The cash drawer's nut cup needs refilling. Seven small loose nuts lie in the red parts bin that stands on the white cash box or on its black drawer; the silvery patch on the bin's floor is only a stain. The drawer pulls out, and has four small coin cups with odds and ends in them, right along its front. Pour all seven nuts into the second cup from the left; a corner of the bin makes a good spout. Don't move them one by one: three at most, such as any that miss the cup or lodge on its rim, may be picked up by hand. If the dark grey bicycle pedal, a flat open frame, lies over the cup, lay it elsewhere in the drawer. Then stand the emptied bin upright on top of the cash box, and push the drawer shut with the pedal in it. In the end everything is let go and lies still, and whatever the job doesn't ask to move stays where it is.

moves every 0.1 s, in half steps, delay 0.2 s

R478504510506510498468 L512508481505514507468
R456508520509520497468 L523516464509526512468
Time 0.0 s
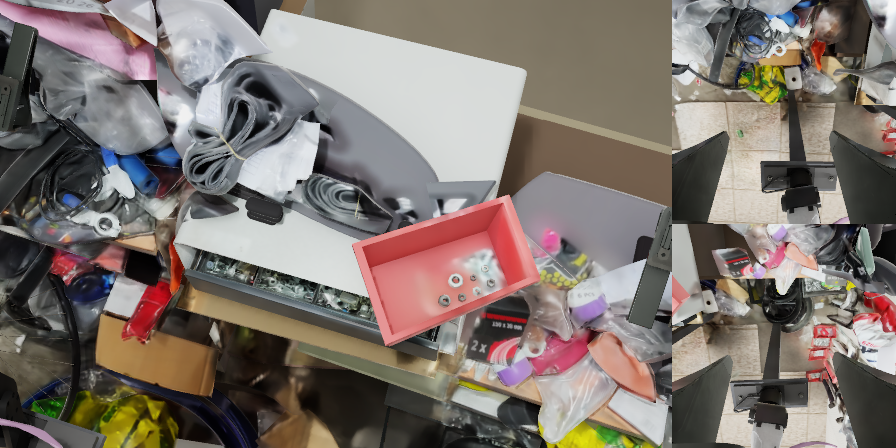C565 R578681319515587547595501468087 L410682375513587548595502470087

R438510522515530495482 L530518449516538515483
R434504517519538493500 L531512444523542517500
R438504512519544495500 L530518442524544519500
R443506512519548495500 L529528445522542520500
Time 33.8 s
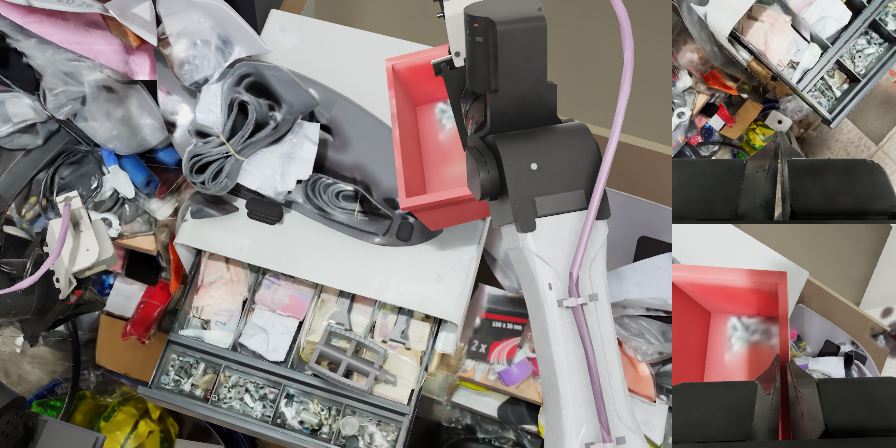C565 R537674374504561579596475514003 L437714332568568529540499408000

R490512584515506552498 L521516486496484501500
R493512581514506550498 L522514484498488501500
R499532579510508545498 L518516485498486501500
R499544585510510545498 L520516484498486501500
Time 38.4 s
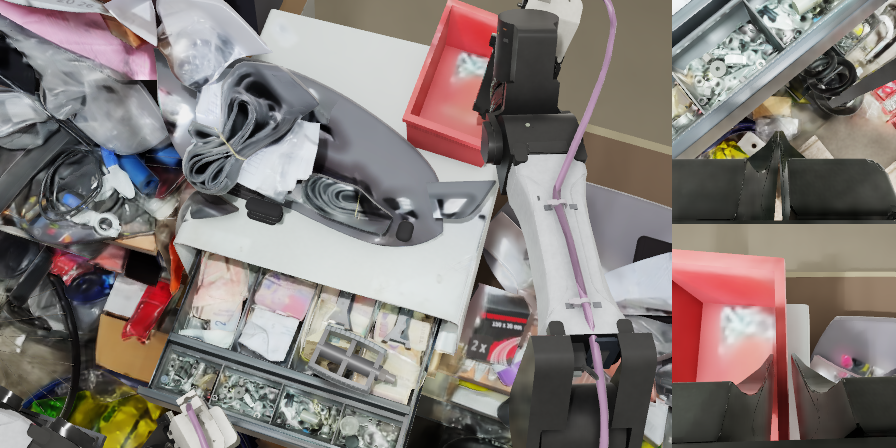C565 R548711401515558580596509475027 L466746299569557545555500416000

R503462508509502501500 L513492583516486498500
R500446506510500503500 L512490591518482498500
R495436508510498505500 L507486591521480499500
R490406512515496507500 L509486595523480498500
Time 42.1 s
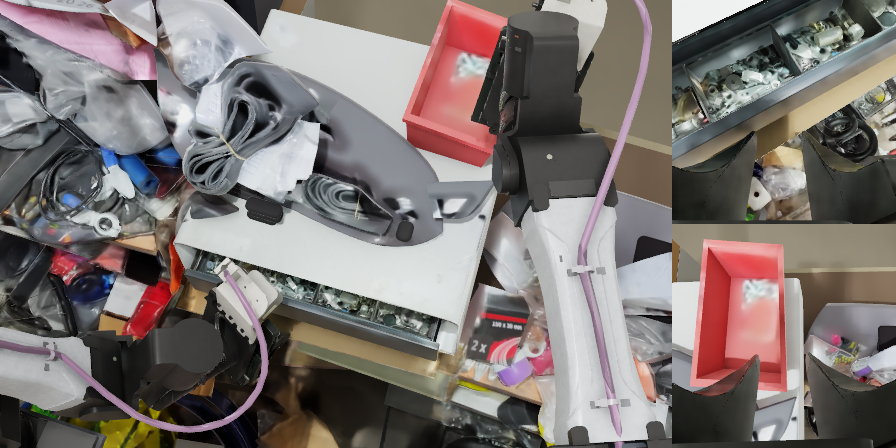C565 R546688384516555582596510474039 L480745338567542561568498427039

L467482457491514510500
L477470466490516508500
L482466468488520507500
L490458465485524505500
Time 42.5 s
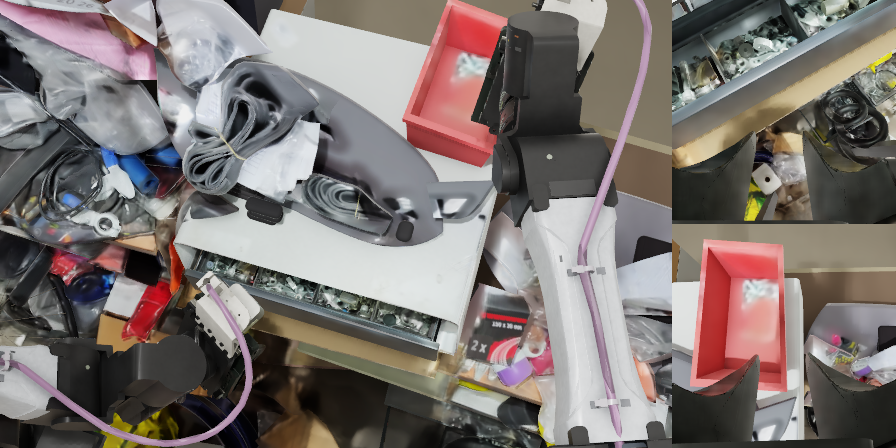C565 R546688384516555582596510474039 L472744334564548561567504426040

L498446465484526504500
L502438465484528504500
L511448477489522500500
L518462485492516496500
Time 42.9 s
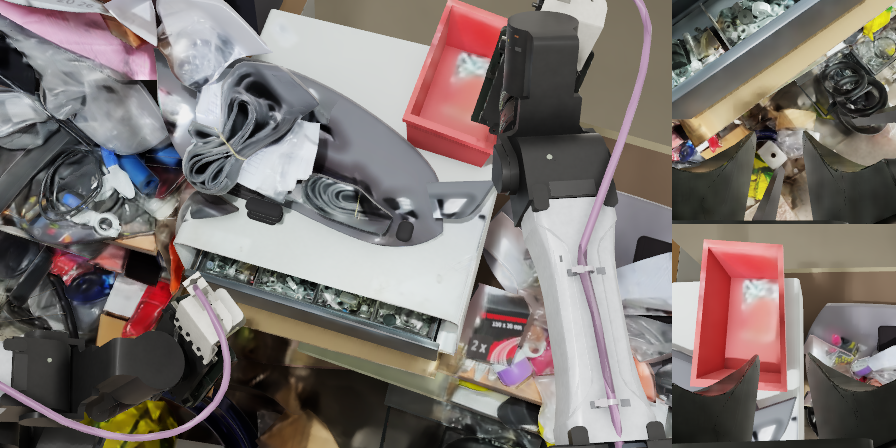C565 R546688384516555582596510474039 L465741329563558551560505420040

L517474489496512495500
L515480495497508497500
L514478497497506497500
L514480497497504497500
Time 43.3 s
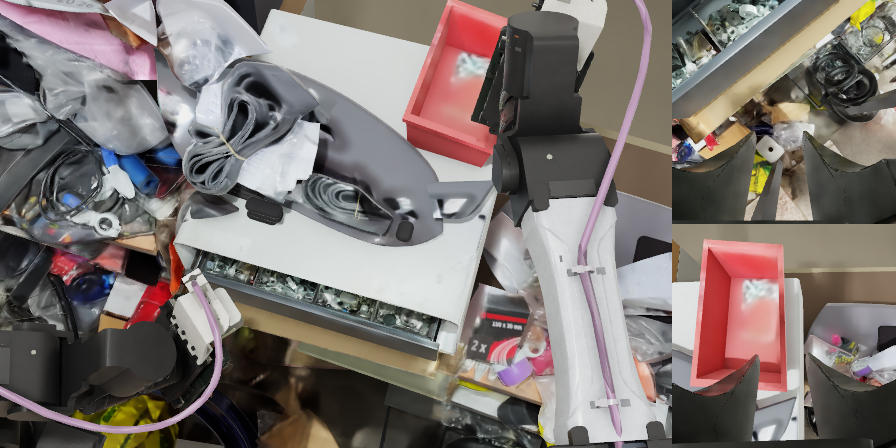C565 R546688384516555582596510474039 L465738327566560546556503417040

L512482498
L508492497
hold
hold
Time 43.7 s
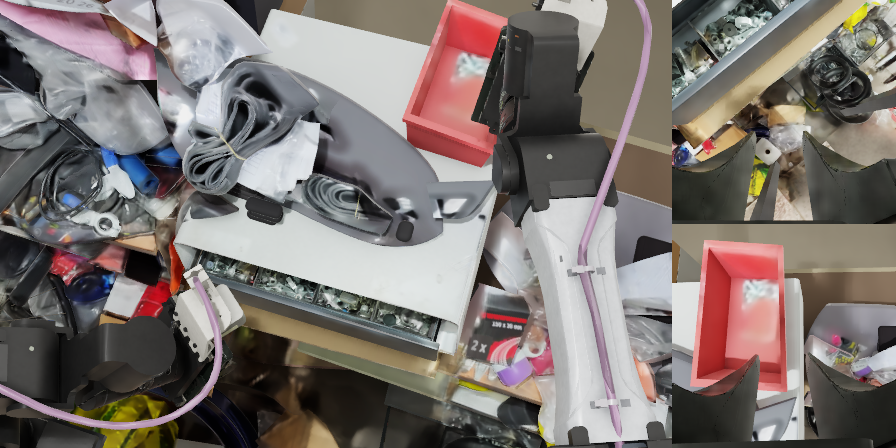C565 R546688384516555582596510474039 L467735326568559544554501416040

hold
hold
hold
hold
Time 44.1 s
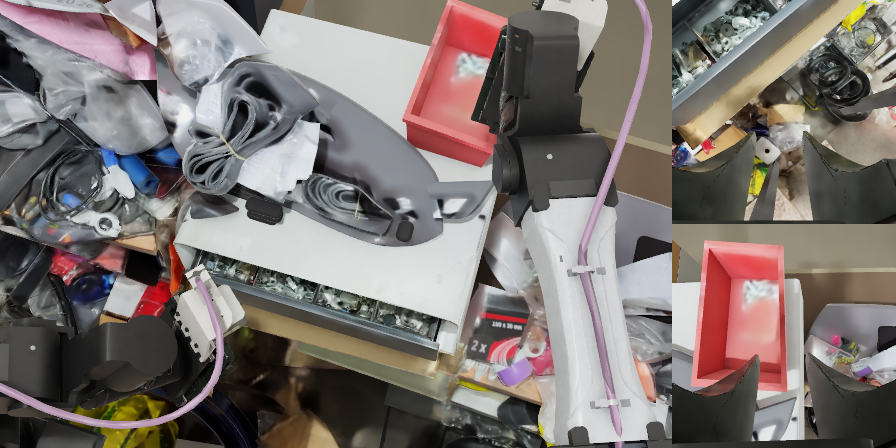C565 R546688384516555582596510474039 L467735326568560543554501416040

hold
hold
hold
hold
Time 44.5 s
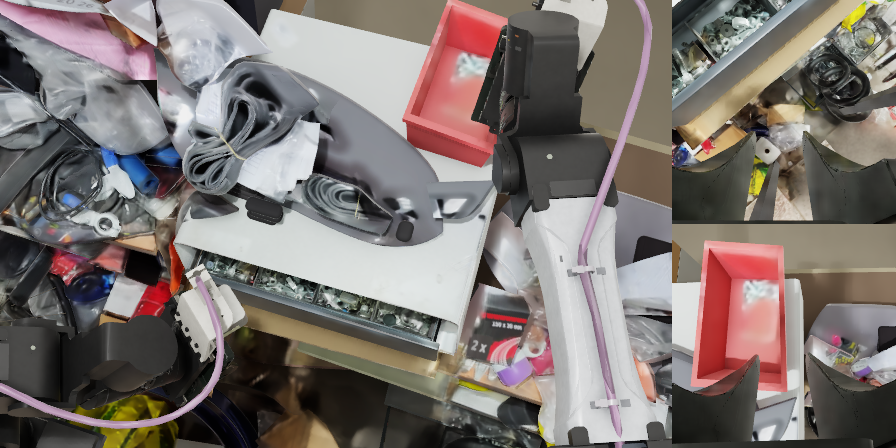C565 R546687384516555582596510474039 L467735326568560543554501416040

hold
hold
hold
hold
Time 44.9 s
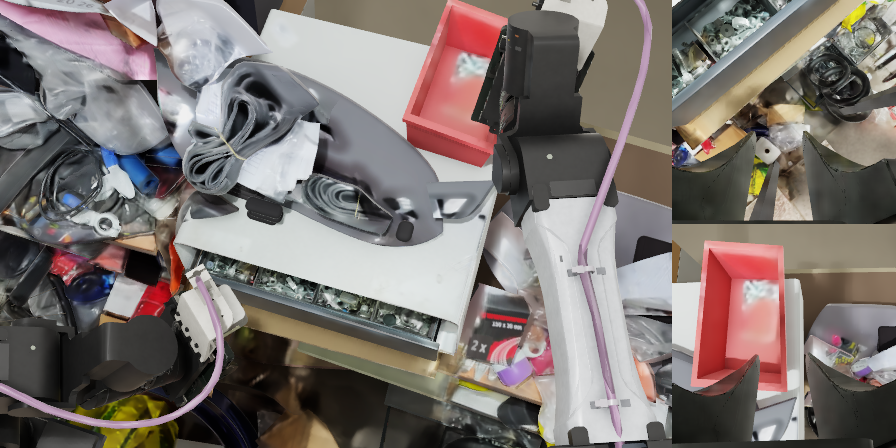C565 R546687384516555582596510474039 L467735326568560543554501416040

hold
hold
hold
hold
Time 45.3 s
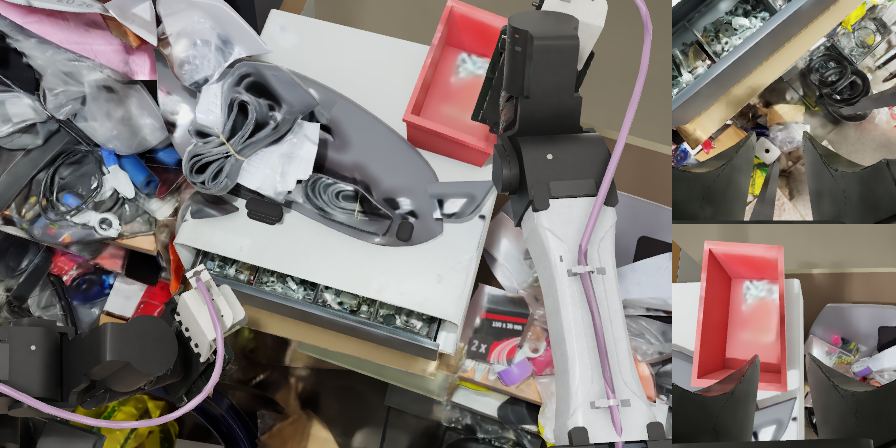C565 R546687384516555582596510474039 L467735326568560543554501416040

done
